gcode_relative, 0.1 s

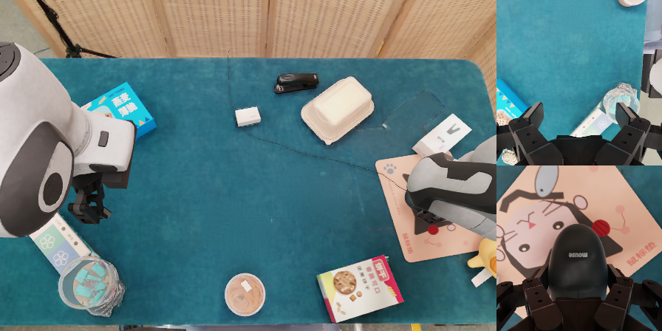R 393 -419 52, -1 2 -100, -87 50 1, 64. L 324 245 290, -3 -1 -100, -100 -1 3, 85. Camera 148 4 886, 36 1 -93, 4 -100 1

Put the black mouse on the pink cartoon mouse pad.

T1 G91 G1 X-0.4 Y0.0 Z-5.4 A0.0 B0.0 C0.0 S24.4
